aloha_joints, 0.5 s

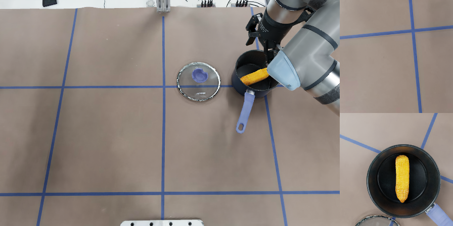R joints 57 -55 94 -101 125 112, 599 -302 204, -1 -1 -100, -93 -36 1, 87. L joints -90 -84 -95 -92 -134 4, 452 844 209, 0 3 -100, -9 -100 -3, 88. Camera 205 -32 784, 34 0 -94, -1 -100 0
[-1.563, -1.463, -1.663, -1.609, -2.344, 0.068, 1.00, 0.988, -0.954, 1.647, -1.767, 2.189, 1.958, 0.99]

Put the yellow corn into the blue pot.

done
